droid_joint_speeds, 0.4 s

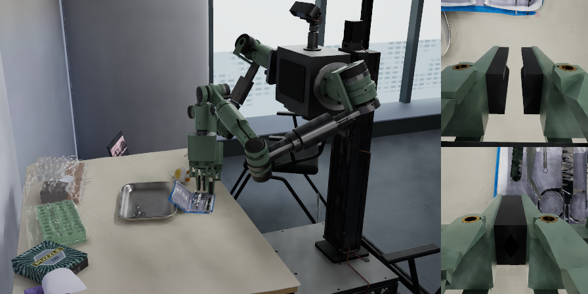R joints 124 -94 -107 -98 33 96 -23, 362 -15 21, 17 49 -86, 94 -34 0, 0. L joints 20 82 -35 -88 -67 109 28, 452 150 128, 1 0 -100, -94 35 -1, 9. Camera 943 1675 858, -32 -88 -34, -94 35 0

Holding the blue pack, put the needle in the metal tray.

[0.00, 0.00, 0.00, 0.00, 0.00, 0.00, 0.00, 1.00, 0.06, 0.04, 0.06, 0.03, 0.07, -0.07, 0.00, 0.87]
